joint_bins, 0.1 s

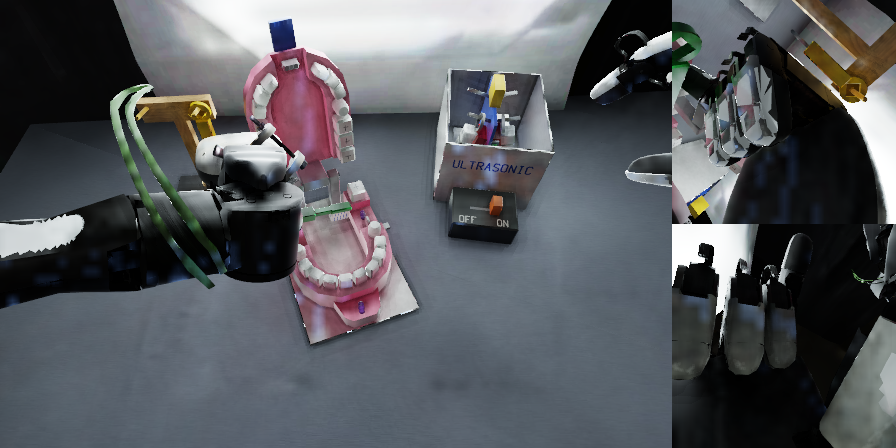R joints -58 -47 78 -15 82 -24, 451 -198 235, -12 87 -47, -65 -43 -62, 53, tips 37 111 71, 39 34 79, 25 72 4, 39 72 -9, 54 69 -26. L joints 25 -81 68 -104 -68 141, 497 133 59, 19 -48 -85, 93 37 0, 15, tips 32 -89 67, 31 -50 67, 17 -69 6, 32 -69 -7, 46 -70 -20. Camera 180 42 485, 59 3 -81, -1 -100 -5

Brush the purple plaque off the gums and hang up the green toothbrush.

128 128 128 128 128 128 150 128 128 128 128 128 128 128 128 128 128 128 128 128 128 128 120 134 121 122 122 137 0 128 128 128 128 128 128 128 128 128 128 128 128 128 128 128
